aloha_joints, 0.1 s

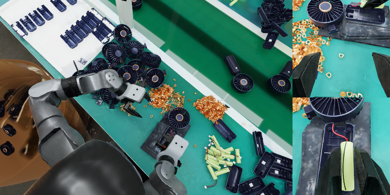R joints -6 -11 21 -43 68 69 -63, 223 -36 51, 65 24 -72, 22 -97 -12, 15. L joints -17 72 -15 -23 -38 28 -52, 234 112 100, 20 -74 -65, -96 -27 2, 64. Camera 117 -10 708, 23 23 -95, 70 -72 0
[-0.292, 1.259, -0.262, -0.396, -0.669, 0.486, -0.907, 0.78, -0.103, -0.190, 0.358, -0.752, 1.191, 1.203, -1.096, 0.18]

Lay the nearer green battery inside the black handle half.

[-0.292, 1.259, -0.262, -0.396, -0.669, 0.486, -0.907, 0.80, -0.116, -0.135, 0.394, -0.744, 1.164, 1.193, -1.138, 0.00]
